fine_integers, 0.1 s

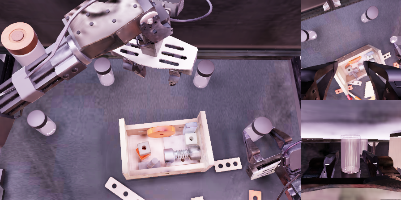R 185 -266 47, 91 34 -25, -35 94 0, 52. L 249 -7 233, 8 -13 -99, -33 -94 10, 52. Camera -6 5 752, 36 0 -93, 0 -100 0
18456,-26557,4698,-3206,17996,2514,5163,24926,-735,23273,29796,-4946,1595,5200

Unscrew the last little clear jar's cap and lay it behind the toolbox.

18464,-26551,4738,-3179,17993,2524,4852,24930,-717,23291,29785,-4961,1606,5280
